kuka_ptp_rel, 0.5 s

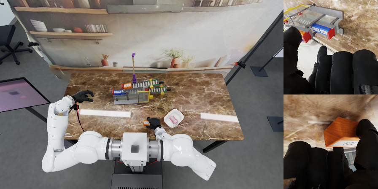R joints -105 -50 46 -106 -52 21 -14, 314 -81 15, 15 75 -64, -98 20 0, 39, tips 1 -115 211, 11 -170 196, -24 -127 100, -12 -128 91, 9 -120 81. L joints 110 -39 -121 -106 -3 2 -50, 398 356 269, 2 -89 -46, 88 23 -41, 45, tips -34 116 205, -20 167 199, -28 125 101, -16 123 93, 2 118 87. Camera -164 -33 1264, 53 1 -85, 3 -100 0

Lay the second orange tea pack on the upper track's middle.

R: PTP_REL {A1 -1.21, A2 3.99, A3 2.11, A4 -8.82, A5 0.45, A6 3.29, A7 2.98}
R: GRIP(30.0)
L: GRIP(47.5)
